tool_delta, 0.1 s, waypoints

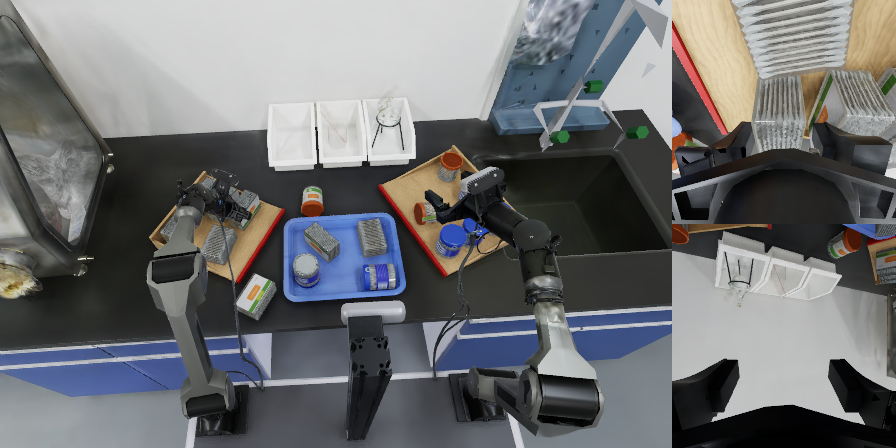R 236 685 547, -47 32 82, -87 1 -50, 83. L -301 952 682, 20 86 47, -91 -1 41, 55. Camera 1032, -1 83 55, 100 1 0

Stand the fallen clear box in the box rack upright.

R499500499500500500501 L496544447478497494529
